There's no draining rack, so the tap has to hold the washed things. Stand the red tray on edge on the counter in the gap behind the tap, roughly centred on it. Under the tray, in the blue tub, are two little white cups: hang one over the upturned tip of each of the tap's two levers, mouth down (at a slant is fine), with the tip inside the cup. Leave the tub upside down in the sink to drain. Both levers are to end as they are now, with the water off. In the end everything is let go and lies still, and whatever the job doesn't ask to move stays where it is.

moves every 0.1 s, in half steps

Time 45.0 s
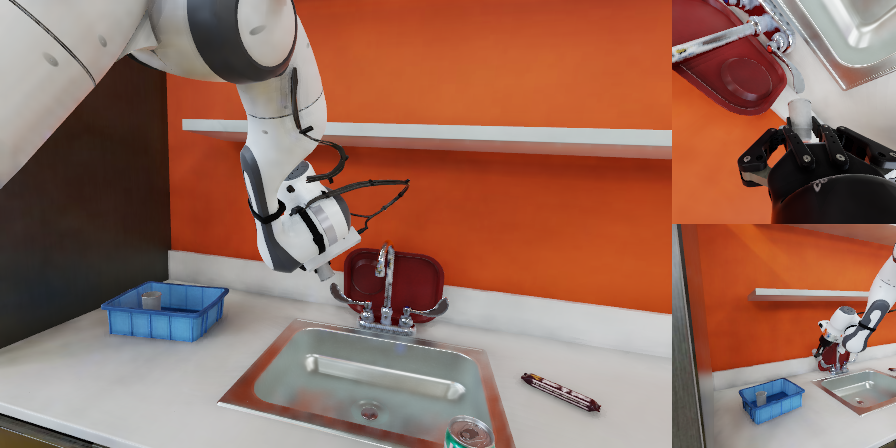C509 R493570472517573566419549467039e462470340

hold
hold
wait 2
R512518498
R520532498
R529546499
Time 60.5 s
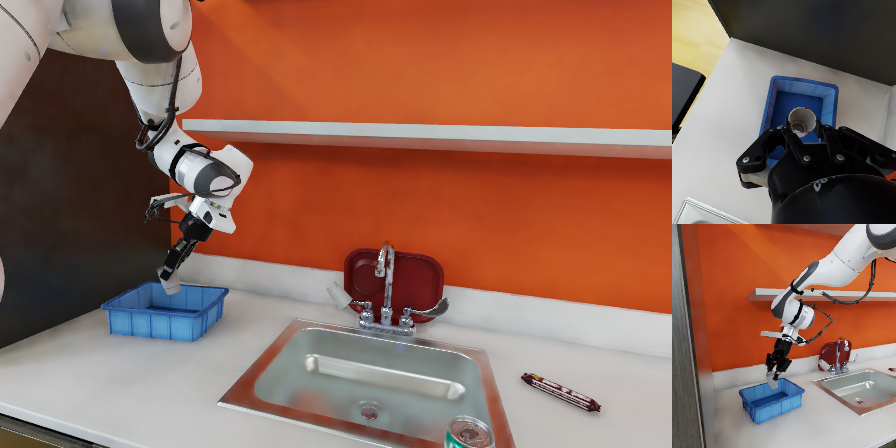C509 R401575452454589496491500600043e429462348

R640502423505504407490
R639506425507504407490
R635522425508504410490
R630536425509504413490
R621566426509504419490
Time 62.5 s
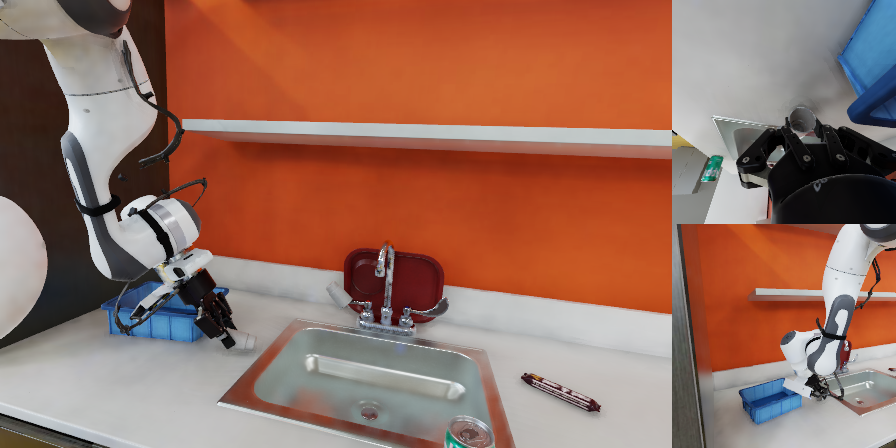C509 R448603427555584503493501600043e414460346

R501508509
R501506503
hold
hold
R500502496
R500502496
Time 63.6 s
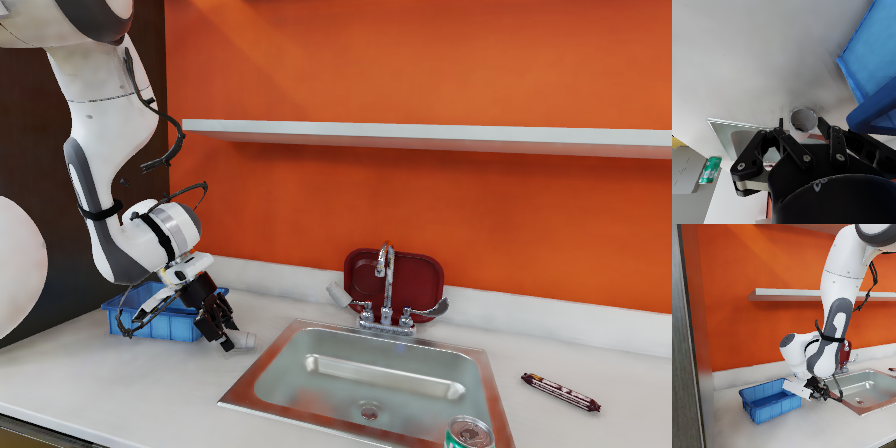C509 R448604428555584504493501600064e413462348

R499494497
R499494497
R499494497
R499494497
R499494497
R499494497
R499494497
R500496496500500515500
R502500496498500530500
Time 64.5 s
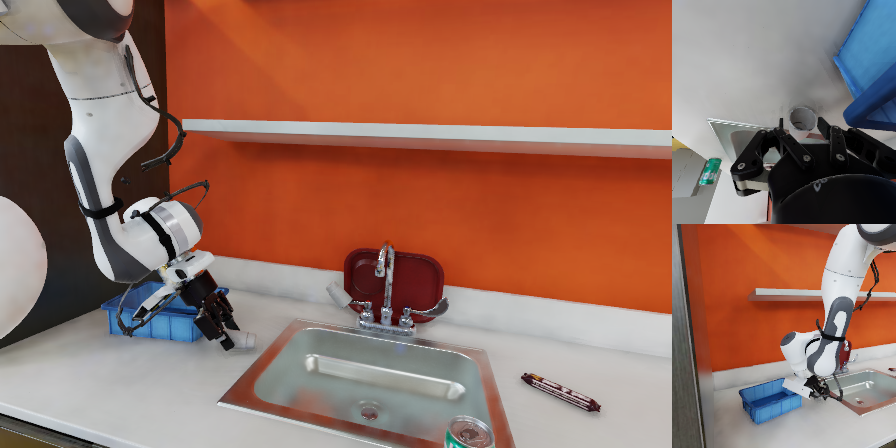C509 R448604428552585504493499600063e415461347

R503500497494500554500
R508498497494498569500
R511496500494498580500
R511496500496496585500
R504498500495496587500
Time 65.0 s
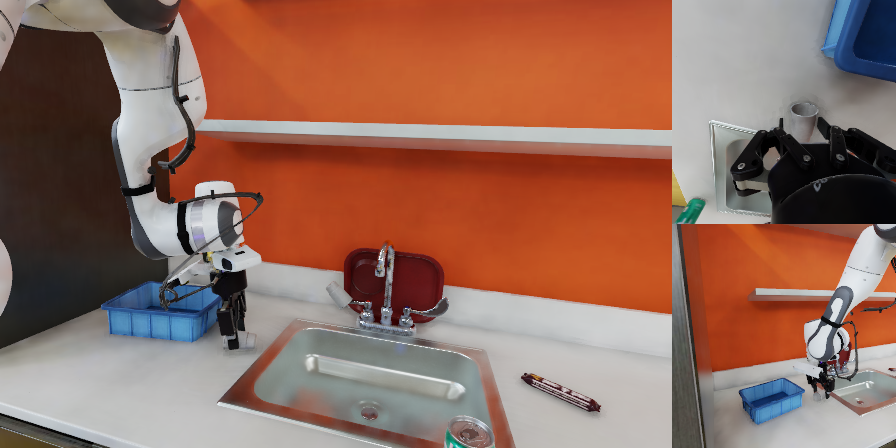C509 R450603427508600500496500600063e432459343

R497502503497494588500
R491504505494494589500
R484508513493494593500
R482512521493494593500
R482516527493494593500
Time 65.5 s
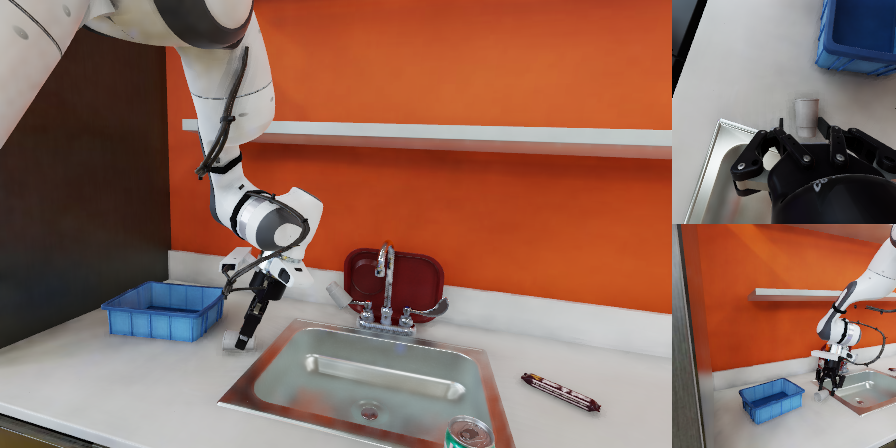C509 R452601424457590497495501600063e452463340

R482518531496496579500
R480516531498496566500
R478514530498498545500
R476508526499496528500
R475504522499496517500
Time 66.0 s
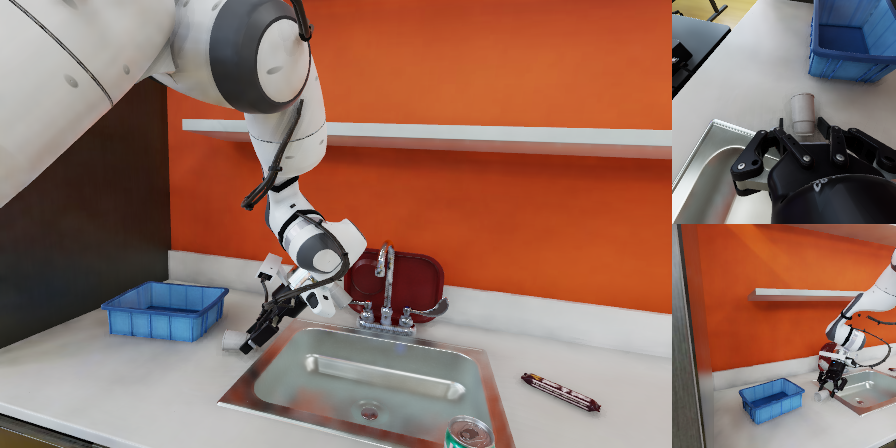C509 R453603426433574497495499600063e466475342

R475498518497496512500
R477498512497498512500
R482500507495498511500
R487504505496498509500
R491508505
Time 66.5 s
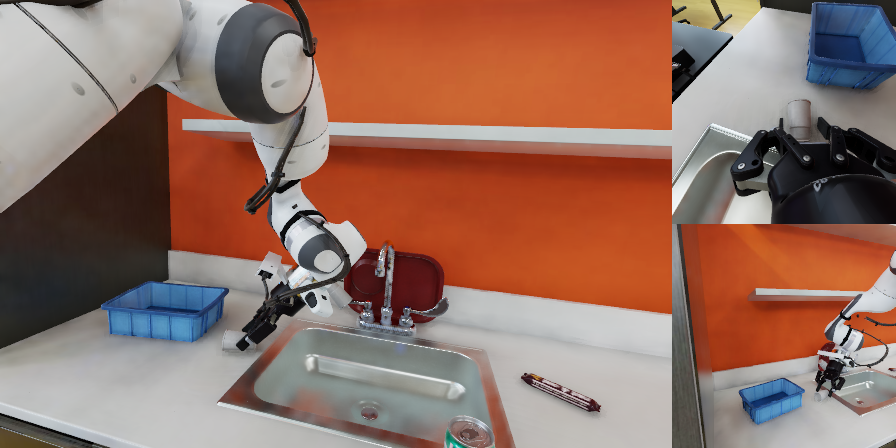C509 R451602427430571495493500600063e467477343

R494506504
R497504503
hold
hold
R502496496
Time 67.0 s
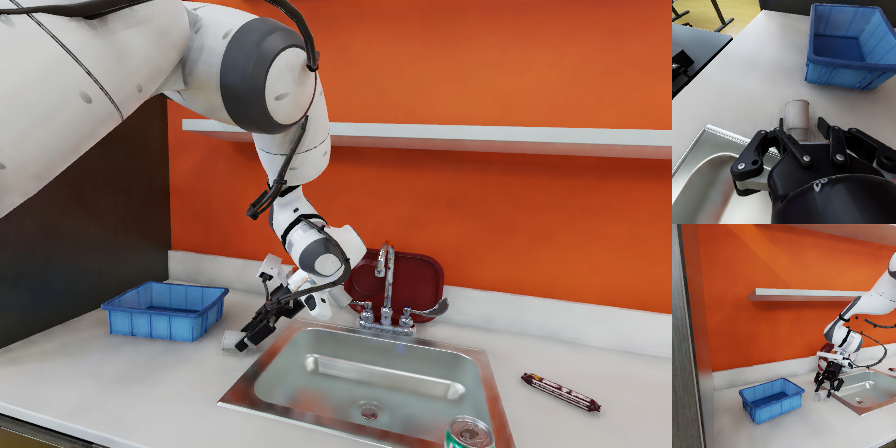C509 R450603428429570495493500600063e467479345

R502498496
R502498494
R502498494
R502498494
R502496496
R499496497
R499496497
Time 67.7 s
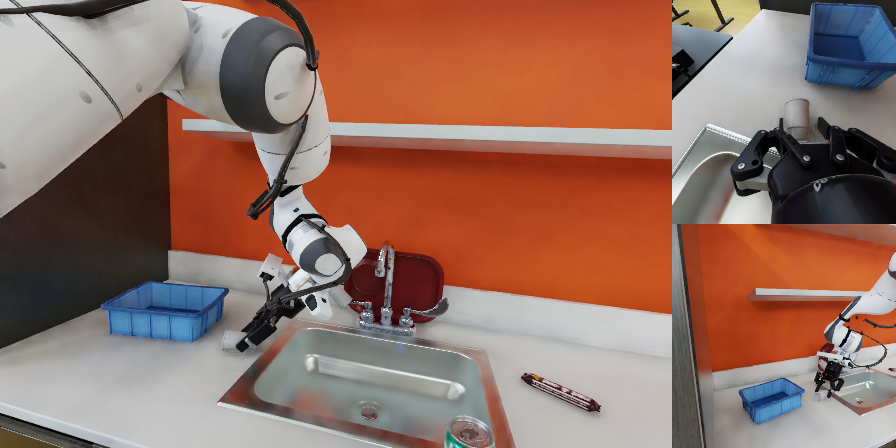C509 R450603428429570495493500600063e467479345

R499496497
R500498496
R500500496
R498500495
R497502497
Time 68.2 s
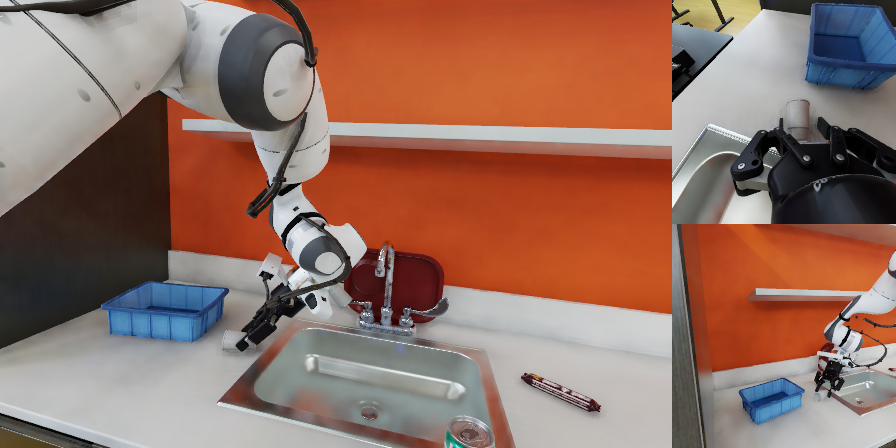C509 R450603428429570495493500600063e467478344

hold
hold
hold
hold
hold
R501500503501502498460
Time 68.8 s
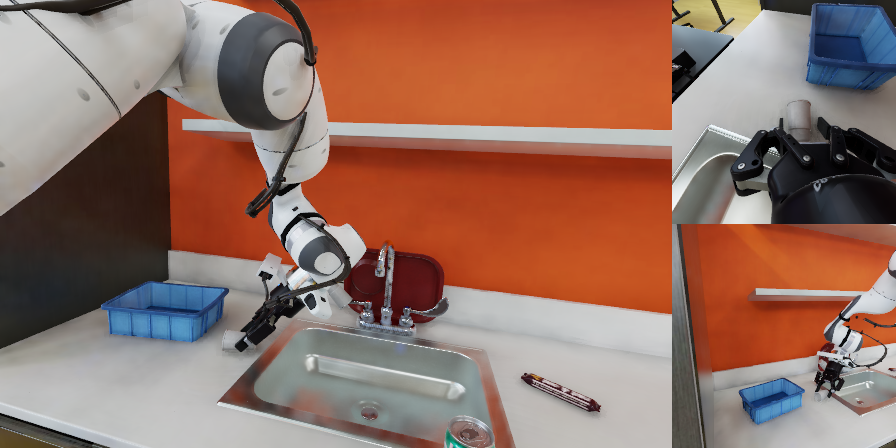C509 R450603428429570494493501600062e467478344

R501500503501502498460
R501500503501500498460
R501502503501500498460
R501504503501500498460
R501504503501500498460
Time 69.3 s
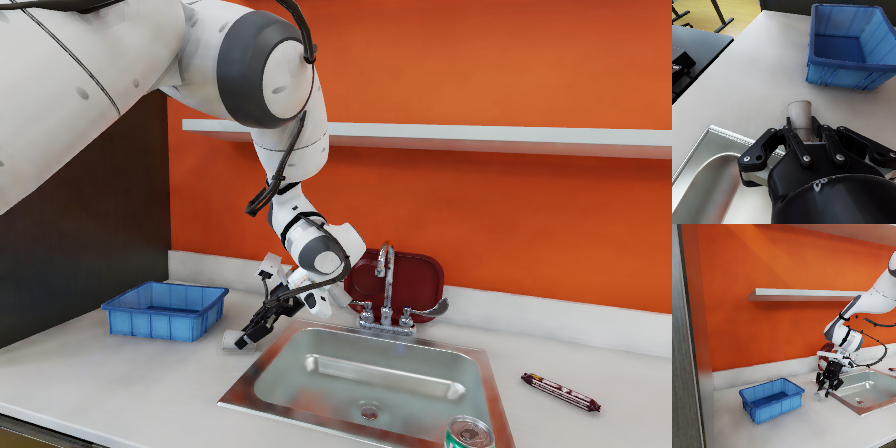C509 R450603428429570495493501600039e466478344

R501504503501500498460
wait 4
R503470499504500495490
R507438499506500492490
R536406492512498481490
R563382486518498473490
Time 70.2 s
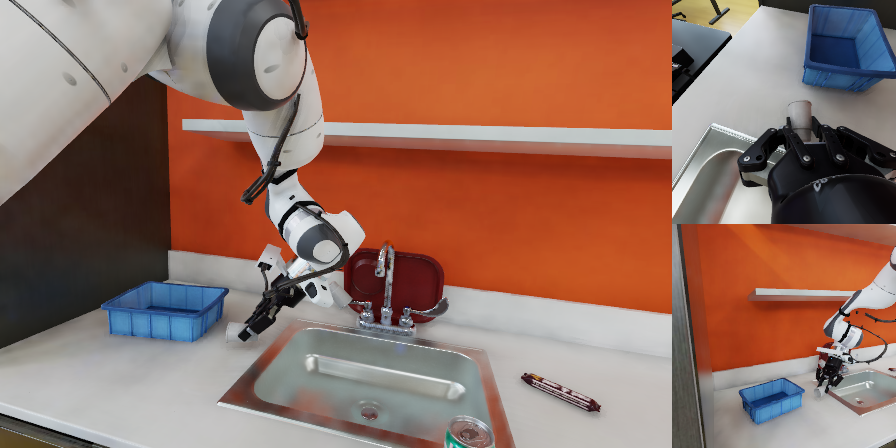C509 R451598429432573497493498600039e465474343

R611392474526498465490
R648412459529496458490
R675436447531494454490
R683452444531492453490
R680460447531490453490
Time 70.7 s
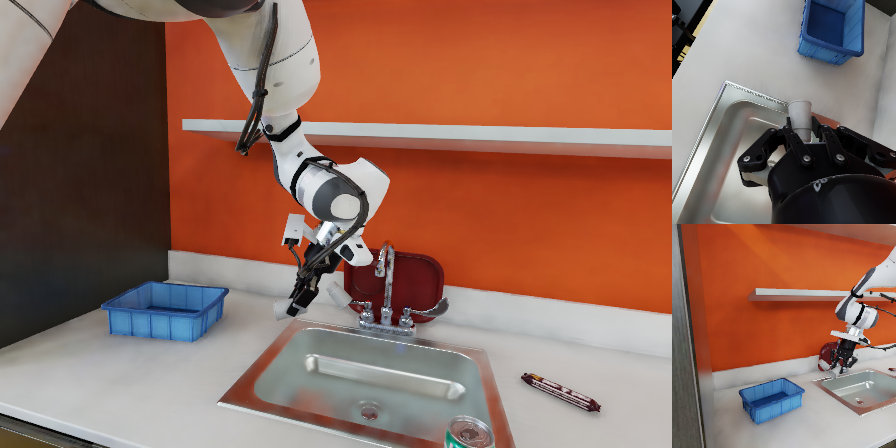C509 R482581426457589515492480598039e458459330

R677460452531488453490
R674460455529488452490
R675458458529488452490
R673460461529488452490
R673460468529488454490
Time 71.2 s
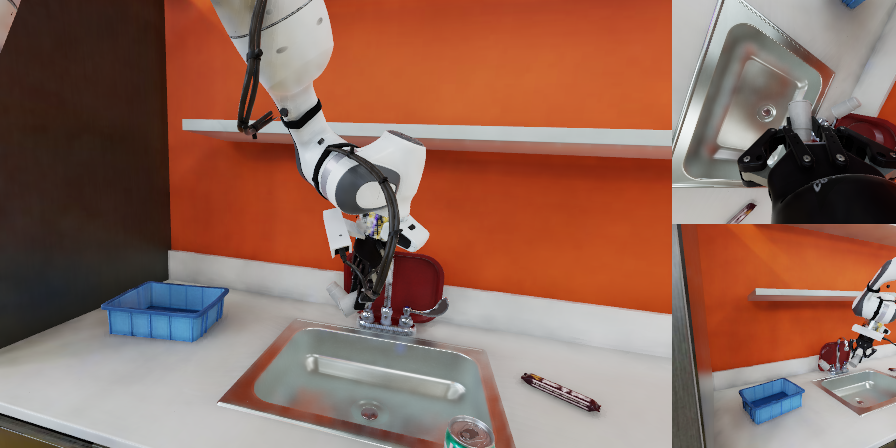C509 R517573421487593533482465592039e457455322

R668468485528488455490
R664472503526490459490
R660484532525490463490
R662494559525490467490
R663508592523490471490
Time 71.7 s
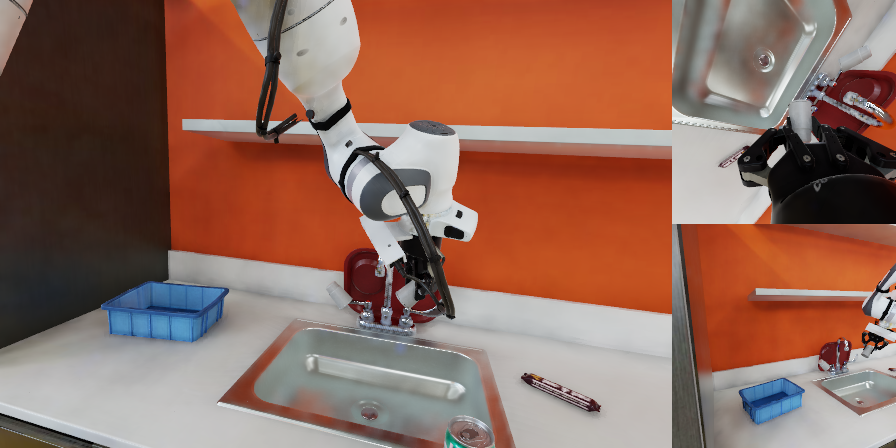C509 R546565421512588547469458585039e462458321

R667520613522490475490
R665526628521490476490
R666532635519490476490
R644532621516492478490
R624532601512492481490
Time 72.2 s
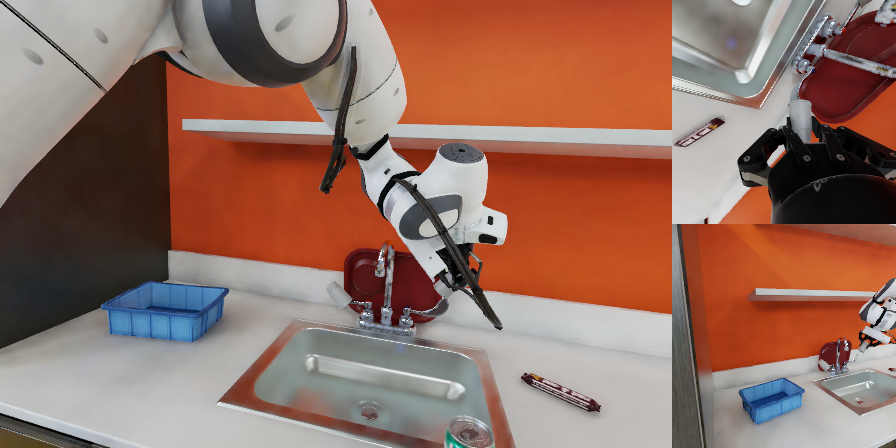C509 R570566440522579557462453580039e476474330

R588528568507492488490
R561522541504494491490
R541516522501494494490
R528514510498494495490
R522512505497492497490
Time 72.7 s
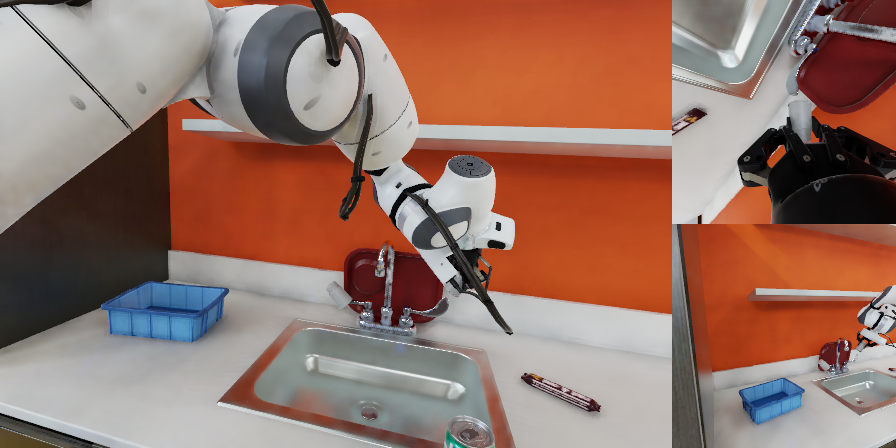C509 R577567446525576560460452578039e480483334

R518514503497492497490
R514516502496494498490
R511512500
R506506501
hold
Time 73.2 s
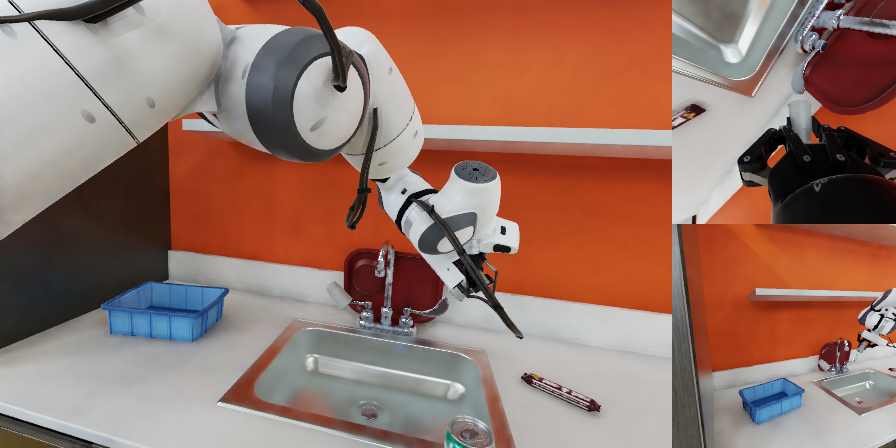C509 R580570446524577560457453577039e481487335

R497494501
R496496500
R494498498
R495500496
R495500496
R495500496
R495500496
R495500496
R495500496
R497500497
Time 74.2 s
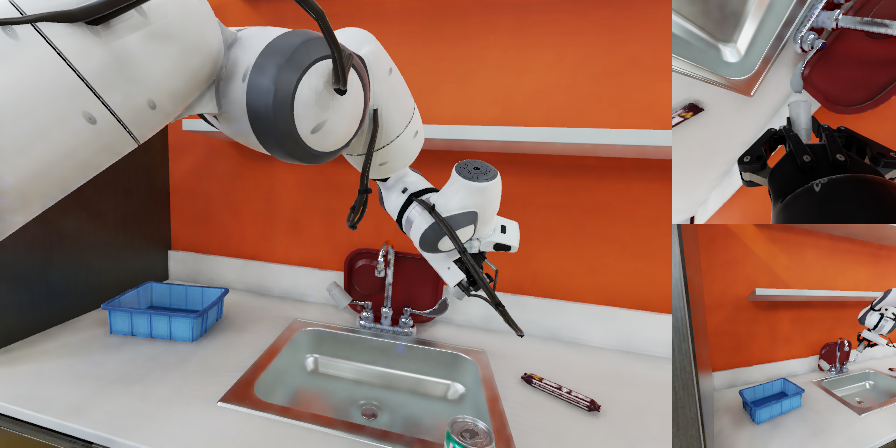C509 R579570447524577560457453577039e482487335

R497498497
R497498497
R497496497
R499496497
R499496497
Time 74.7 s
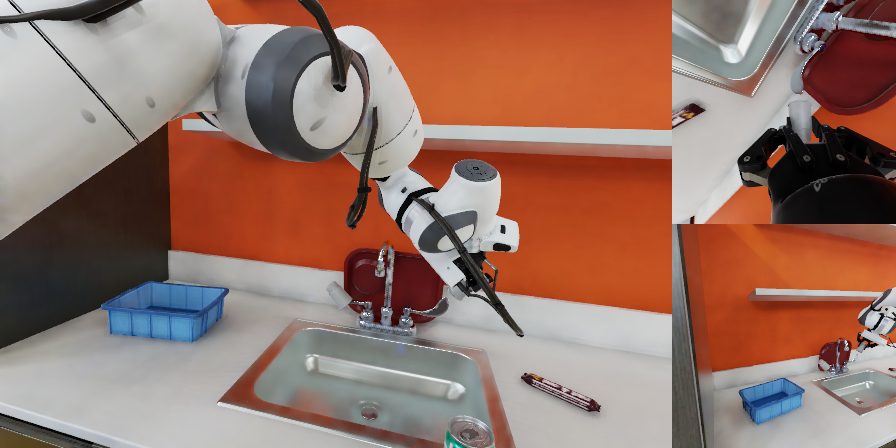C509 R579570447524577559457453577039e481486335

hold
hold
hold
hold
hold
R492516503
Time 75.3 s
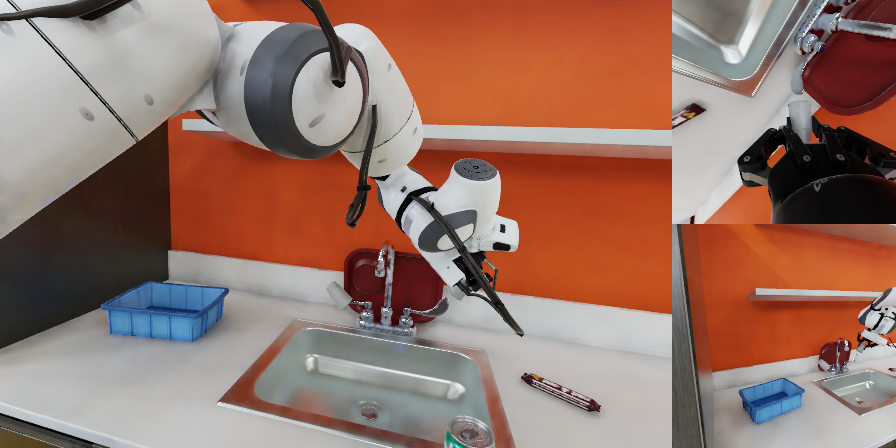C509 R579570446524577559457454577039e481486335

R483532508
R476544511
R473548517
R473548523
R476550526
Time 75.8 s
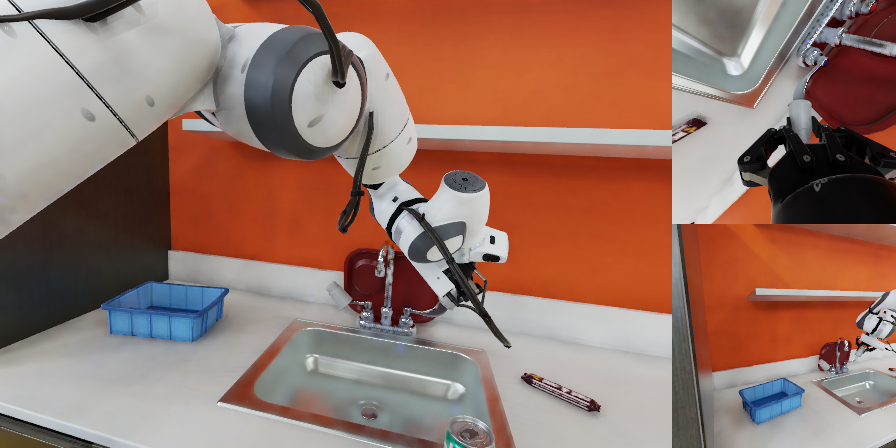C509 R574577447523578558457454578039e481486335

R479550528505502498490
R481550529505502498490
R490536524505502498490
R498522521505502498490
R504510517505502498490
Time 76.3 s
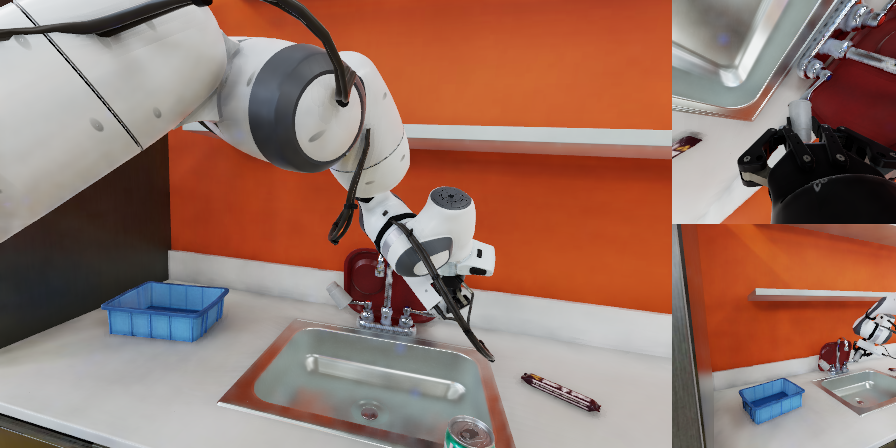C509 R570583448522578558457454578039e481489337

R507502514505502498490
R509502515505502498490
R507502514505502498490
R507504514505502498490
R506504511
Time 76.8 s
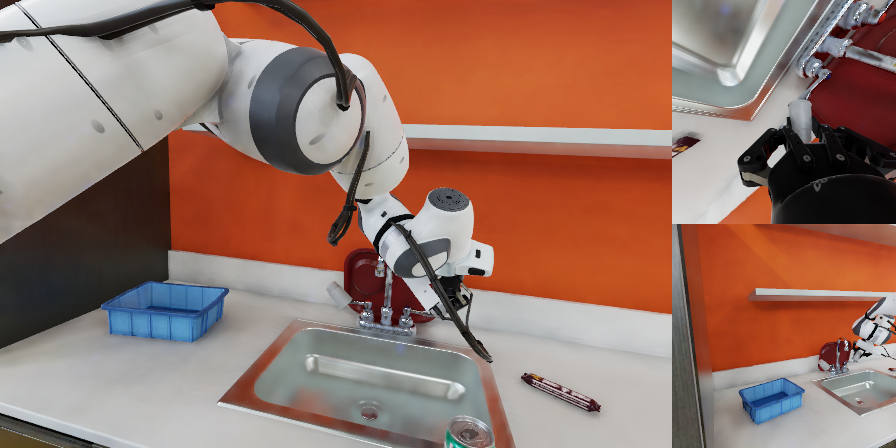C509 R570583449524577559457454578039e481489337

R507504509
R507500505
R507498503
R504496502
hold
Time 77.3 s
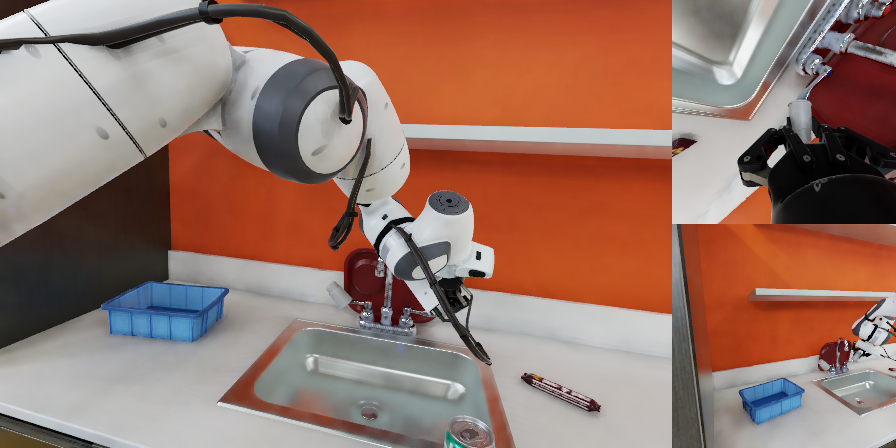C509 R571584450524576560458453578039e482491338

hold
hold
hold
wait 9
R497502497500498500526
R496502498500498500526
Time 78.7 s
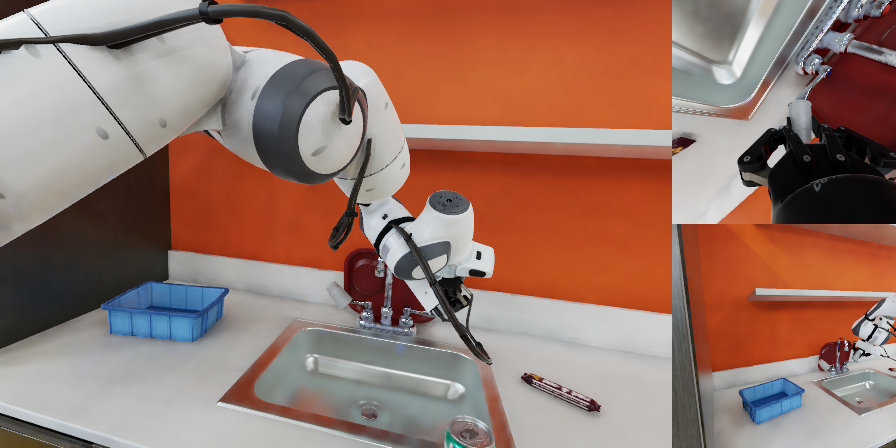C509 R571584450524576560457453577042e482491338

R496502498500500500526
R498500499500500500520
R498500499500500500510
hold
hold
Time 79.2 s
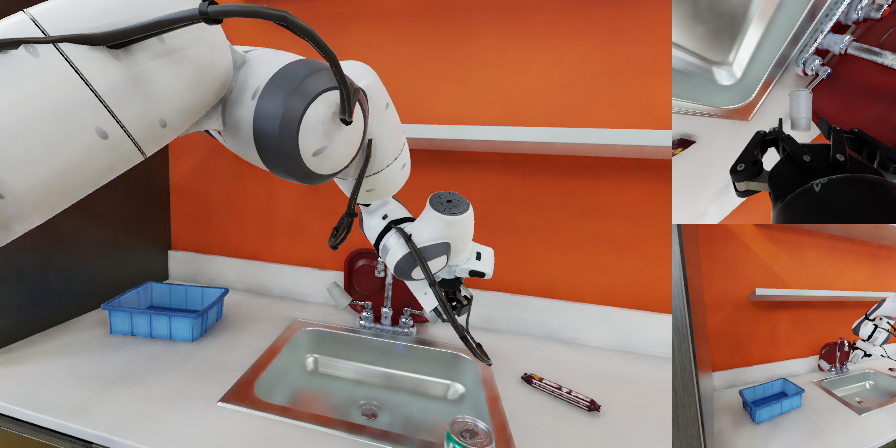C509 R571584450524576560457453577065e482490337

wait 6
R493476482
R485452463
R464426432493504501500
R442408407487508505500
R401420390471516512500
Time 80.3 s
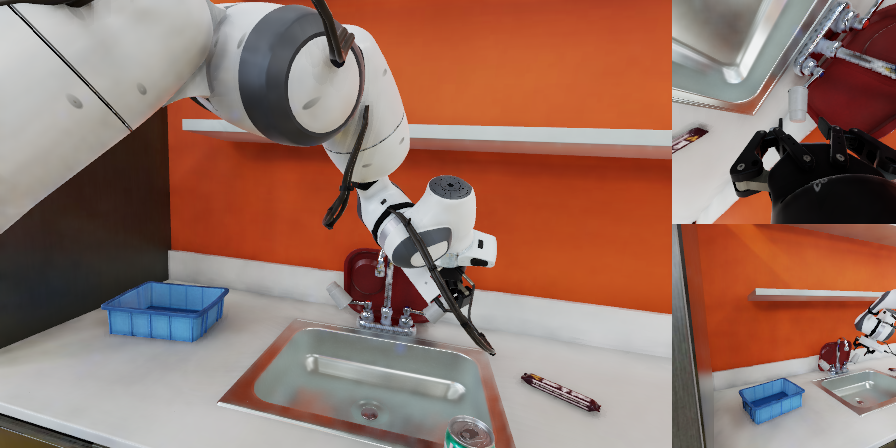C509 R568576444524578558458454578065e478481333

R368442376457526519500
R342462377450528526500
R329468385451530529500
R322474402461524535500
R324480413469520541500
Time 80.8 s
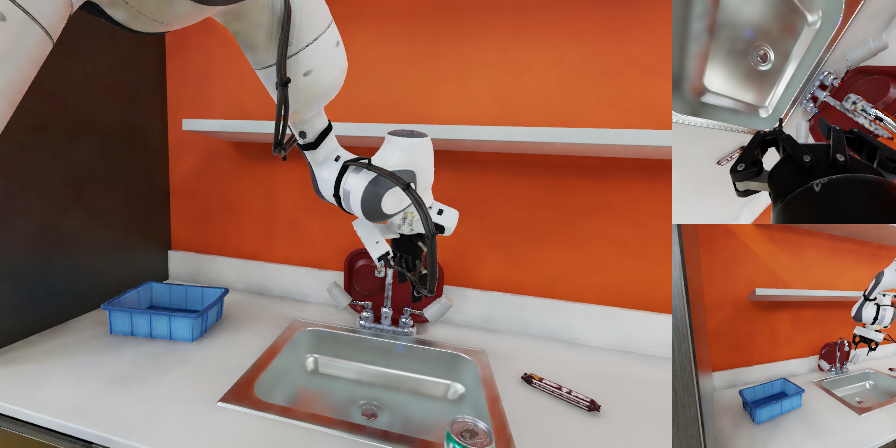C509 R539570428513593534474470592065e458460330

R326484428476514546500
R328486439481512550500
R325488457486510553500
R321488471489510552500
R322492482489510552500
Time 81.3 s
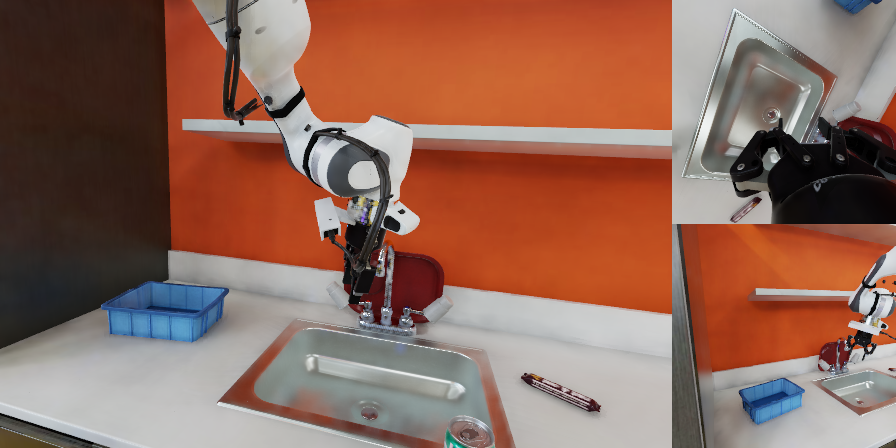C509 R506569419482595524485473595065e448451324

R324494490489510552500
R325496497488512549500
R326498504488512549500
R328504511484512548500
R329506518482512547500
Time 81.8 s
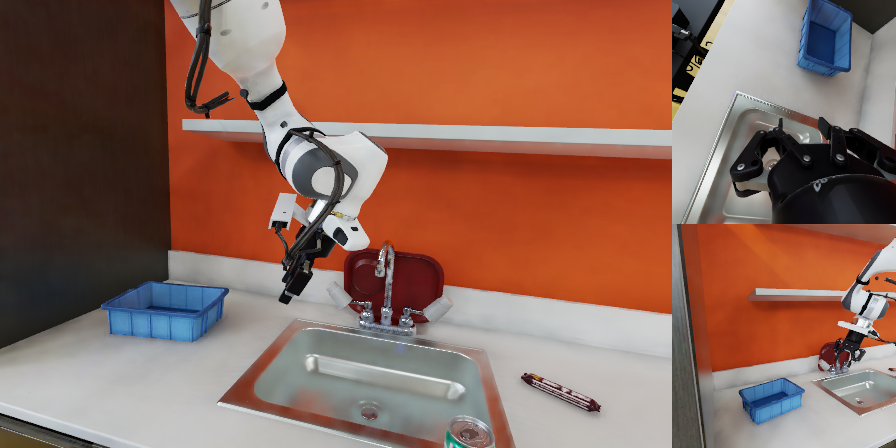C509 R475570419455587521495474597065e445450322

R334512527479510543500
R337518534477510544500
R339528544475510544500
R342534549473510543500
R348538554473510543500
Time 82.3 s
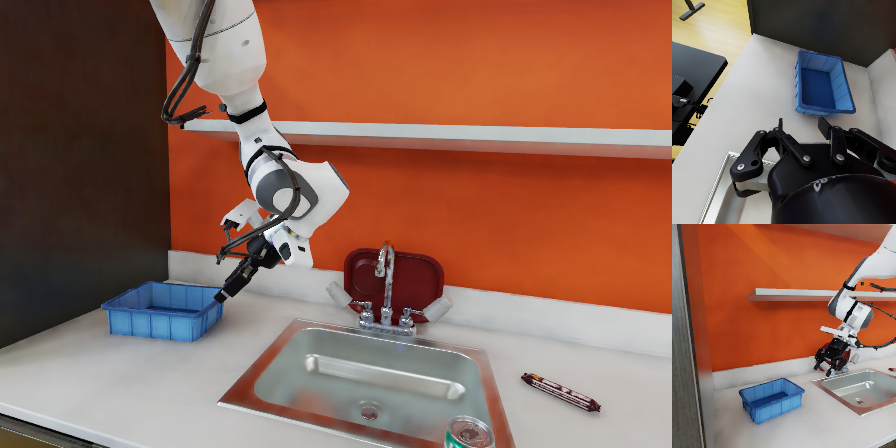C509 R438574424431571514504485599065e444453329

R354536557471510542500
R383528554474508535500
R411522549477508529500
R453512539483506519500
R483504530486506512500
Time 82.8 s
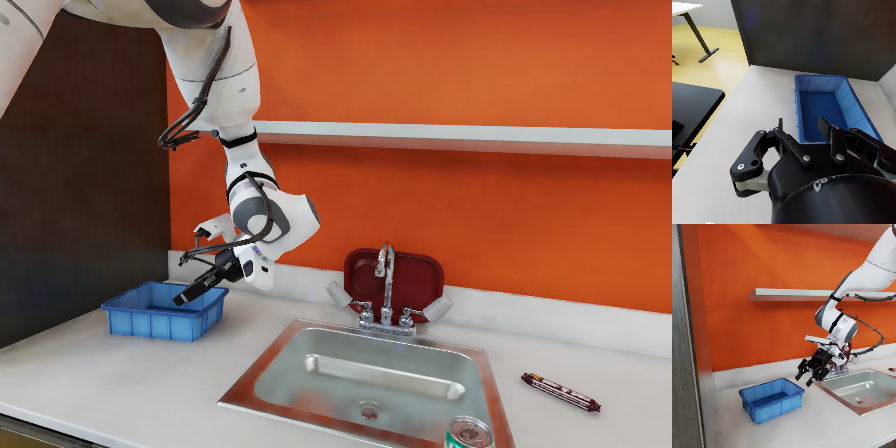C509 R418579429419559509508496600065e447459338

R500500524489504506500
R505496519489504504500
R505496518490504502500
R506498516490504502500
R505500513493504501500
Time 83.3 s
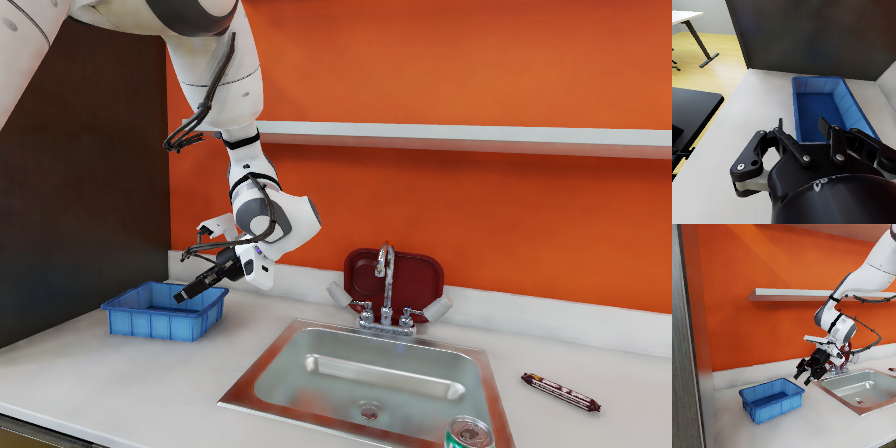C509 R418578431418557509510498600065e447460339

R506504507
R504506502
R501506498
hold
hold
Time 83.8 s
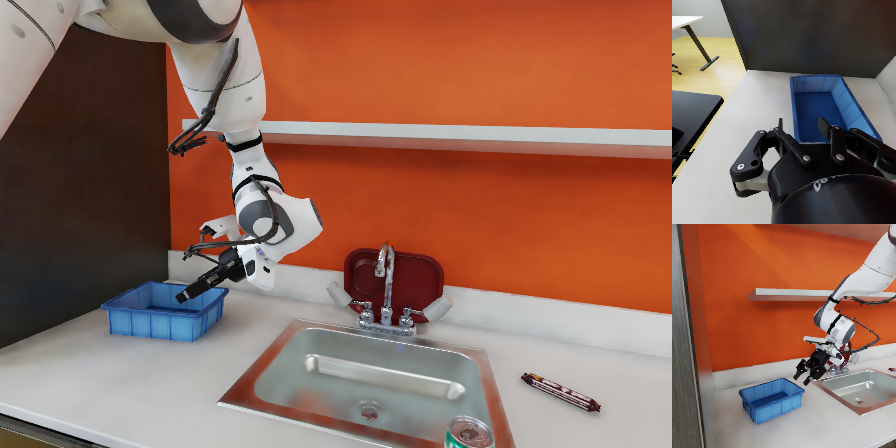C509 R418579432418557509511500599065e448461340

hold
hold
R502498496
hold
hold
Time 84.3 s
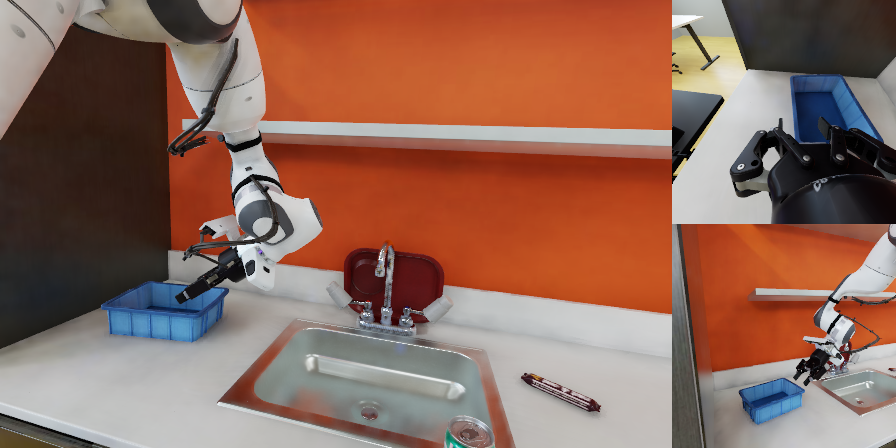C509 R418579432418557508510500599065e448461340

hold
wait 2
R485518500500500500479
R470538500500500500479
R461558500500500500482
R457574503500502500492
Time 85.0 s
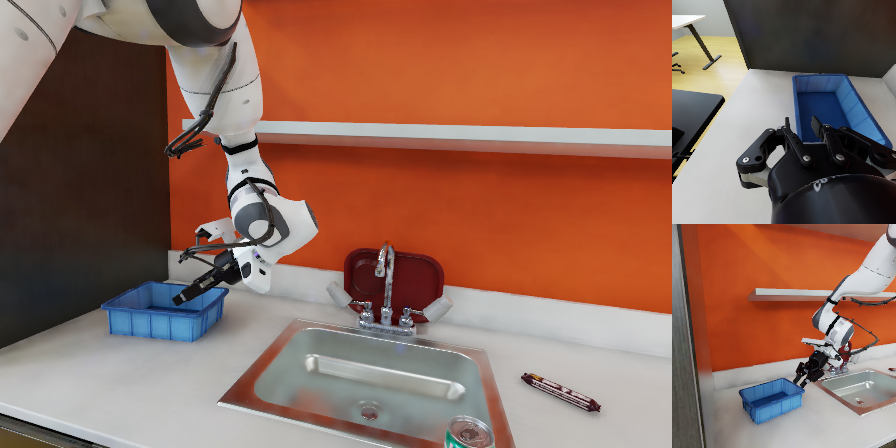C509 R415581431418557507509501600044e447462341

R462580508
R469578511
R479556513506504501500
R487536514508504501500
R493520517508504501500
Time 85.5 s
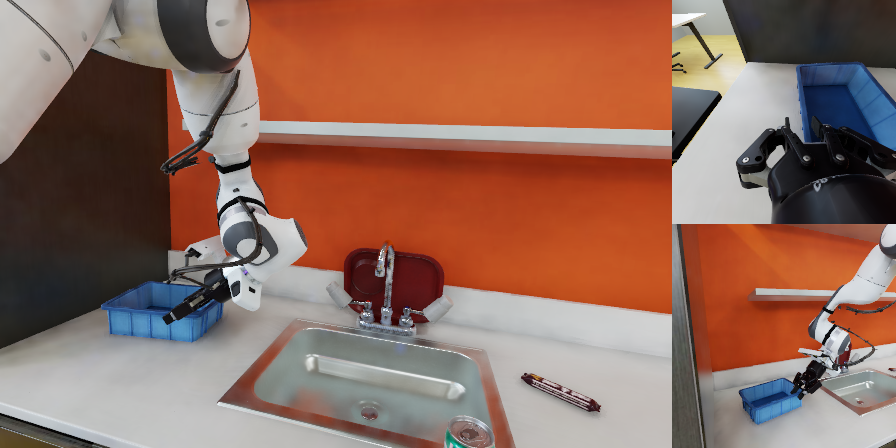C509 R411591430419558505508504600044e448466346

R497510518508504501500
R497510518508504501500
R495510517508504501500
R494510513506504502500
R497510507
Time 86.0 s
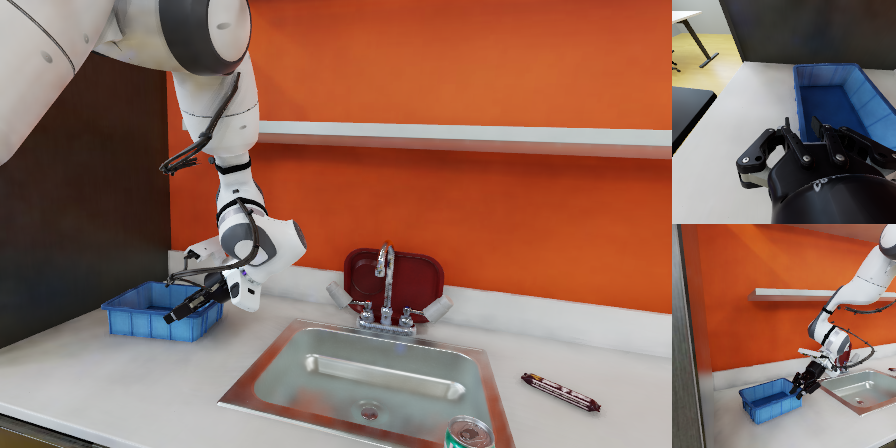C509 R410592432419558508510501599044e448466346

R498506504
hold
hold
R501496503
R502496501
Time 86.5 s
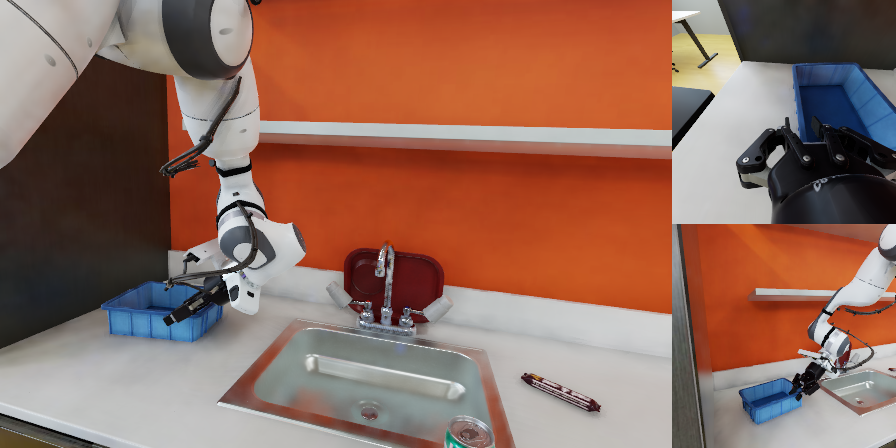C509 R410593433419557508510500599044e449467347

hold
hold
hold
R501498498500500500460
R501498498500500500460
R499500497500498500460
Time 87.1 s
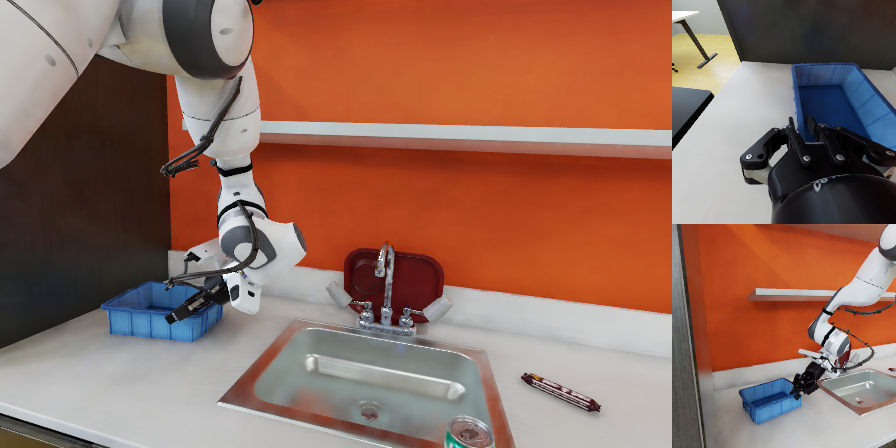C509 R410592433418557509511500599026e449467346

R499500497500498500469
R499500497500498500478
R499500497500498500488
R500500496500498500488
R500500496500500500488
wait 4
R504470495
R507438494
R526396485497500492490
